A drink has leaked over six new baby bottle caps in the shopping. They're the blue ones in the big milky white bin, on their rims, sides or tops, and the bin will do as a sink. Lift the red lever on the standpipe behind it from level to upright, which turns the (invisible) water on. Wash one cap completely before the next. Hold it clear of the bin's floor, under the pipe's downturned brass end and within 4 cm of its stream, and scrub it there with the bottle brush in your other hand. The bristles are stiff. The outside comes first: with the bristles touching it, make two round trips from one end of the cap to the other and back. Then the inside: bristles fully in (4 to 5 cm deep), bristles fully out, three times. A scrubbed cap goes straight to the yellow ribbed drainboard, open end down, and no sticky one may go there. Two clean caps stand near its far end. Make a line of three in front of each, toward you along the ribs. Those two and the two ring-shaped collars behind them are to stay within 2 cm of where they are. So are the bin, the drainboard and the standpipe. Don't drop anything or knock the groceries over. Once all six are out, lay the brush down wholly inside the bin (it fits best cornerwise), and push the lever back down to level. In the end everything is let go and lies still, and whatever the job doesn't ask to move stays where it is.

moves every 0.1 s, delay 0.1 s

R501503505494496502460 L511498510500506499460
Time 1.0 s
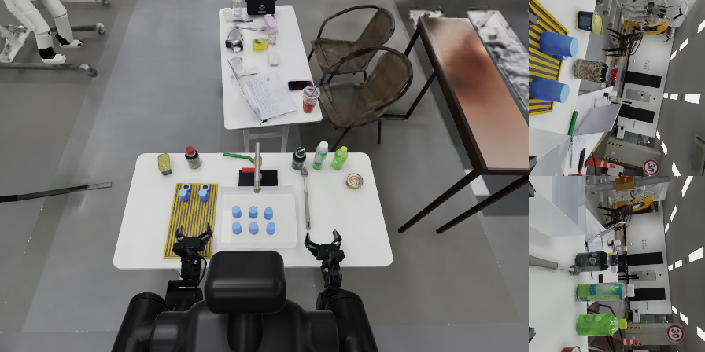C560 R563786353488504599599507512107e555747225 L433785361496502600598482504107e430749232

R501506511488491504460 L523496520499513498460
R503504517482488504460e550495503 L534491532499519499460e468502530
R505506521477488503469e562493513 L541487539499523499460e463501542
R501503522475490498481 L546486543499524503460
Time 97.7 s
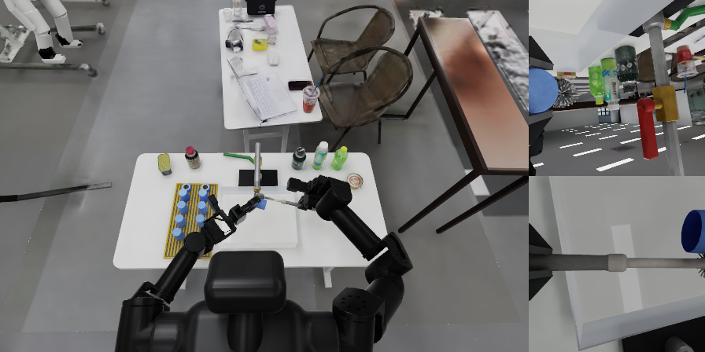C560 R548784374469595506515498599015e595721294 L499775377577511563517402497039e417748270

R532509492
R505504497
R479498502
R464494505
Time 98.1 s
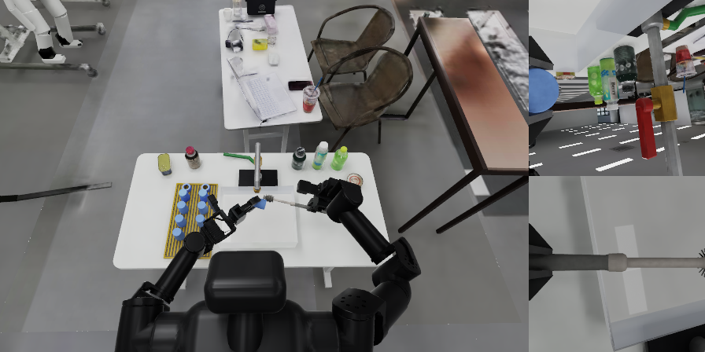C560 R551786373470595505517500599015e597720292 L499774377576511563517402497039e417748270

R464493505
R466493504
R467493504
R493498499
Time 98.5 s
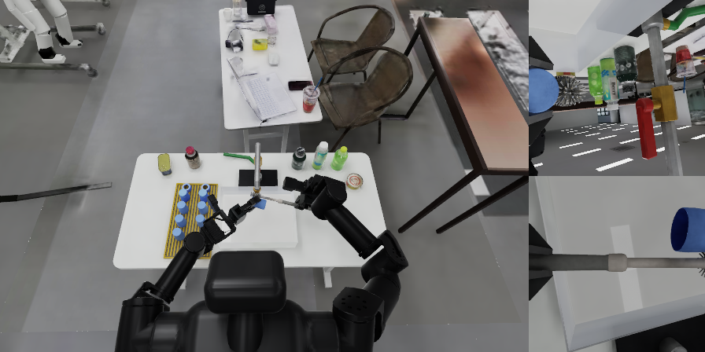C560 R538783375470595506516499599015e592721296 L499775377577511563517402497039e417748270

R518503494
R533508491e515501484
R533509491e514501484
R534510491
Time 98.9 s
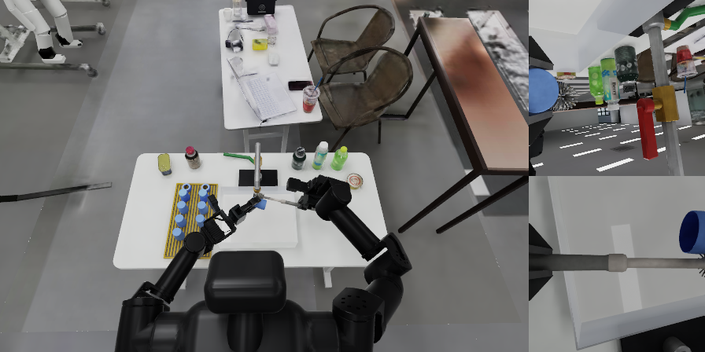C560 R548784374469595506515498599015e595721293 L499775377577511563517402497039e417748270

R535509491
R531509488
R526508485499502500490
R513506476498503500490
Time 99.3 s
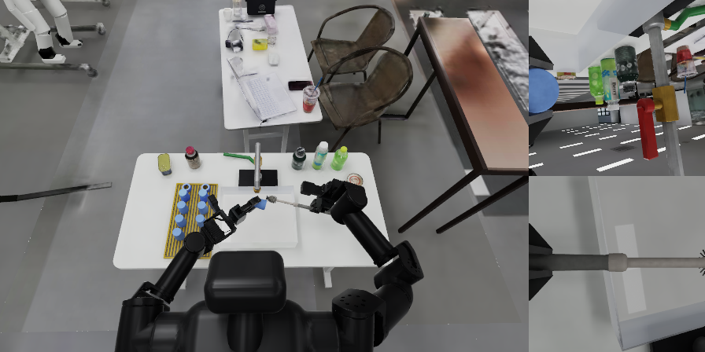C560 R560787370469595506516499599015e601720287 L499775378576511564517402497039e417748270

R503502472499503500490
R497501479500502500490
R497501487
R497500494
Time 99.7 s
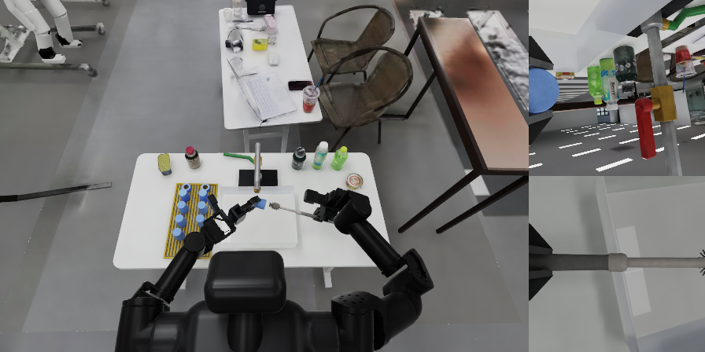C560 R560787362470595506520500598015e605720282 L499775378576511564517402497039e417748270

R499500498
hold
hold
R490498501500501500490
R479496502499502499490
